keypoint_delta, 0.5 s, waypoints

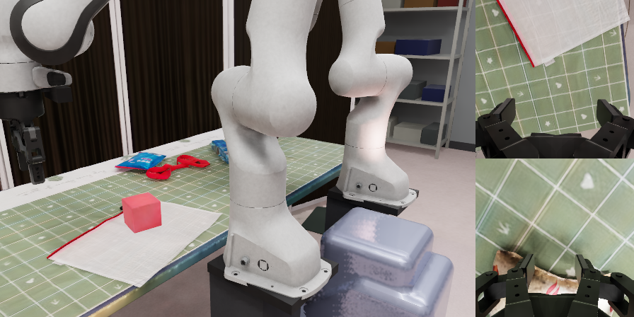R 103 438 1522, -1 100 -2, 100 1 -5, 44. L -382 255 700, 0 100 0, 62 0 -79, 85. Camera 467, 0 31 95, 100 0 0

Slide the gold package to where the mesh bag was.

R507501326511502530497500479 L500500500500500500500500500
